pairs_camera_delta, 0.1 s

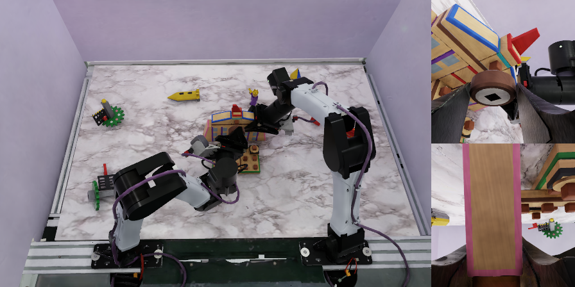R 100 -59 1036, -51 44 74, 2 86 -50, 31. L 54 -31 950, -3 -87 50, 51 -44 -74, 51. Camera 944, 0 -50 -87

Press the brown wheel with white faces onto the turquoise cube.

R: rotation rx=+0.1 ry=+0.0 rz=+0.0 grip=-31 | L: position x=+1 y=-5 z=+3 rotation rx=+0.0 ry=+0.1 rz=+0.0 grip=-40
